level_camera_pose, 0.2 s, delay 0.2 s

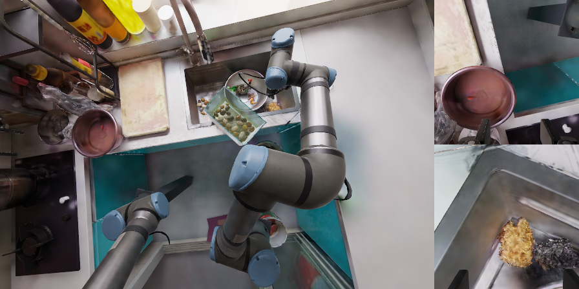R 284 735 346, 30 93 -23, -79 10 -60, 88. L -541 273 29, -25 96 -7, -5 -8 -100, 52. Camera 945, -9 99 8, 100 9 0
R571684337530593477421510440088 L365568257475596493495492400052

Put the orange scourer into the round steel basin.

R569693334537590475437504422088 L365568257475597493495492400052
